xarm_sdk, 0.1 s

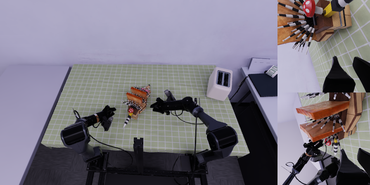R 275 -41 175, 18 81 -56, -23 -52 -82, 26. L 283 226 99, 61 -62 -50, -35 35 -87, 31. Camera -195 18 1016, 57 4 -82, 3 -100 -2
right.set_servo_cartesian([275.2, -41.0, 174.6, -124.3, 5.4, -16.5])
right.set_gripper_position(226)
left.set_servo_cartesian([282.9, 225.5, 99.4, -119.7, -0.2, -135.1])
left.set_gripper_position(268)

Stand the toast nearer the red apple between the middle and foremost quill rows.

right.set_servo_cartesian([264.9, -48.0, 159.3, -123.1, 15.1, -23.6])
right.set_gripper_position(230)
left.set_servo_cartesian([283.1, 225.6, 99.4, -119.7, -0.2, -135.1])
left.set_gripper_position(269)
